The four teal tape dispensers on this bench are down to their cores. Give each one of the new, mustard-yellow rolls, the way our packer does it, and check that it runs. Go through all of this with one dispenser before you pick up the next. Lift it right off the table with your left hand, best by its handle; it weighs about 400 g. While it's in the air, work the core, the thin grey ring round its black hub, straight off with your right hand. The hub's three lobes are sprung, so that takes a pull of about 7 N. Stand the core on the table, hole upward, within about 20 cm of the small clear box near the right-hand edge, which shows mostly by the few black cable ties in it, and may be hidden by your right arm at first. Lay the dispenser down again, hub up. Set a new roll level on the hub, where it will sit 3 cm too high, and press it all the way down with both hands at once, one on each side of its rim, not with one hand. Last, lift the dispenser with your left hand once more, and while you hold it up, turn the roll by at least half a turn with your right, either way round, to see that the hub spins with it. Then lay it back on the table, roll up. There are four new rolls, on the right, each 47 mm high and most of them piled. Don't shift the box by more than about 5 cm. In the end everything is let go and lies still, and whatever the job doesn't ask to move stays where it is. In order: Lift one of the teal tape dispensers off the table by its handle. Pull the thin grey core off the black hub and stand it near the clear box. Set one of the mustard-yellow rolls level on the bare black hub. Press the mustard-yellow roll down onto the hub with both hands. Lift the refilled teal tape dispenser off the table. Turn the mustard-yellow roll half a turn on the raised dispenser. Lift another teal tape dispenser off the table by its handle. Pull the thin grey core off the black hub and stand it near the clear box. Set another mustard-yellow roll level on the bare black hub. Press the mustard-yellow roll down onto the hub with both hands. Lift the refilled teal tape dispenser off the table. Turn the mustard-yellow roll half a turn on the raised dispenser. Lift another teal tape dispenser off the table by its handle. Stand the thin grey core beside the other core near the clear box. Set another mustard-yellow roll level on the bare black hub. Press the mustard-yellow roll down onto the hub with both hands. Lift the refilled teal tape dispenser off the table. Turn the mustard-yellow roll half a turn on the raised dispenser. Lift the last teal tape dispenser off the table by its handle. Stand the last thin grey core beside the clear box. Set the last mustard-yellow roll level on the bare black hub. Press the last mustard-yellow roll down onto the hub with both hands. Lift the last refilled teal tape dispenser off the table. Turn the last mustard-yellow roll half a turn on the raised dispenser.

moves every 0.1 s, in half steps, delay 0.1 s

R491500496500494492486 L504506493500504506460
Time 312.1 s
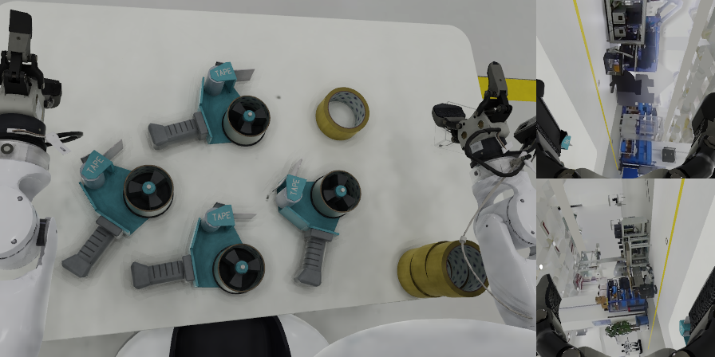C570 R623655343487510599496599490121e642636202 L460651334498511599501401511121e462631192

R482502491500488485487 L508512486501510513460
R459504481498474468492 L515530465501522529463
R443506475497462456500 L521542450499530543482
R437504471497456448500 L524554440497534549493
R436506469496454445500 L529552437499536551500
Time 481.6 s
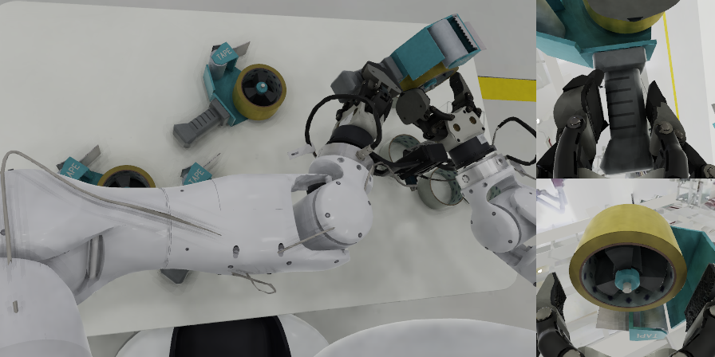C570 R602651338455504589411486456114e674610225 L577644331541522588481597485036e473614262

R531500467 L490508491493500496490
R549500461501500496500 L480516480488498491490
R550504468504494478500 L460536454473494478490
R541504478508488463500 L446556432459492468490
R521500485516482440500 L432568420451490464490
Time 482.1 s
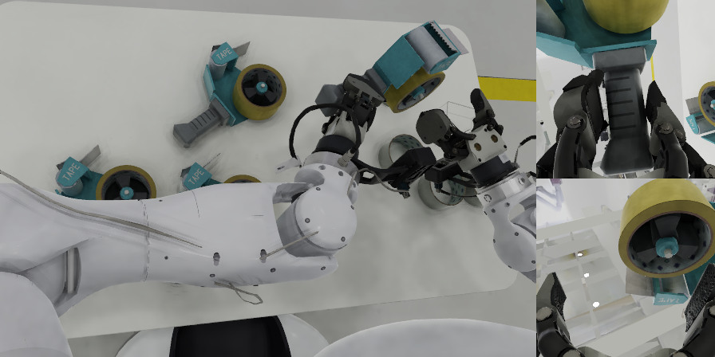C570 R612651331452507587412499452114e679601223 L568652323541533585495594466036e465615256

R502500484523478421500 L429568415450490462490
R491494485525474413500 L434568414451490460490
R493492486525474412500 L440568414450490462490
R493490486527474412500 L479570416450490462490
R491490485527474414500 L514568417452490463490
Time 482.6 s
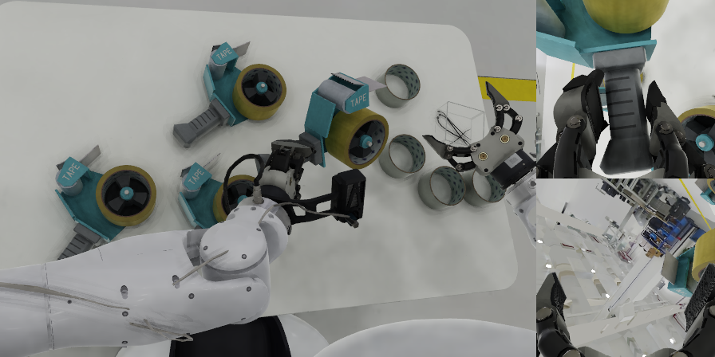C570 R611652327448530580454569444114e683588225 L553671303548554569530564429036e451618240

R491490485524476415500 L552570414451490460490
R491490485524476417500 L567574416450490462490
R487488486526470424500 L580572418452490463490
R487488486525466430500 L577570421452490463490e548550451
R490492485522458431500 L557572441464492470490e543540455
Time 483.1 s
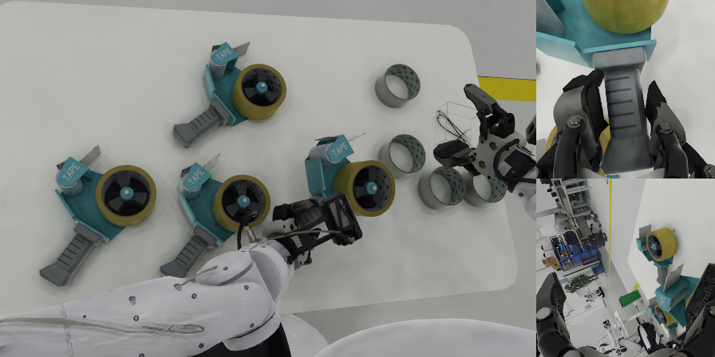C570 R609651323458549576531587461114e685581225 L569690282563562548551514415036e456626230

R488492484522450431500 L538574458476494479490
R491490487525446430500 L518566478488498491490
R490488489525444430500 L511554488
R490488489525444430500 L510532494
R488488489525444430500 L508518492
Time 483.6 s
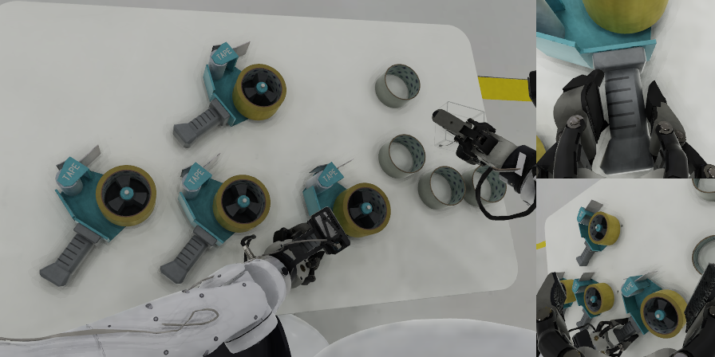C570 R608651318459563566588547509114e685579226 L572705278566561544555501416036e463632225

R486488490521448435500 L511506490499502498529
R486488490520450439500 L509504490499502498529
R487488495517466459500 L505502489499502498525
R487492495510480478500 L501506490498500499507
R493498494503490490500 L501506490
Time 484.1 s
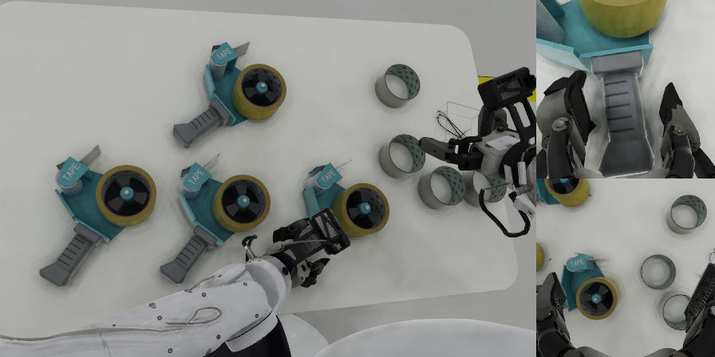C570 R606649316468571563589500545114e684582227 L574705278567560544554501416064e464633225

R494498498 L501506490
R496498499 L502504492
R496500499 L502502494
L501502496
hold
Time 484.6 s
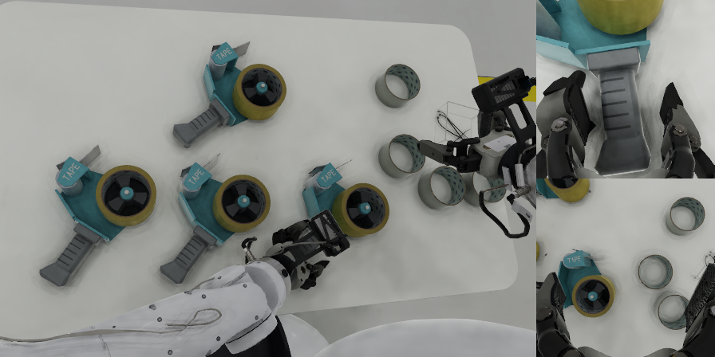C570 R606649316468571562589500547114e684582227 L574706277567560544554500416064e464632225

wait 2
L500488500
L500476500
L496446501
L489424503
L470412504
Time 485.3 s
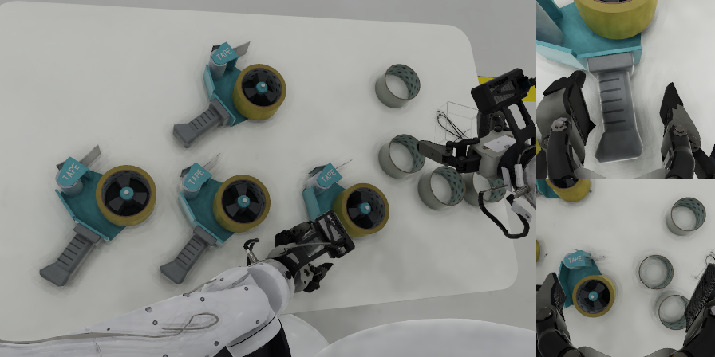C570 R605649316467571562588500547114e684582227 L573697276567561543554500416064e460630225

L451414506
L451438506
L465458505
L482480504
L492490506
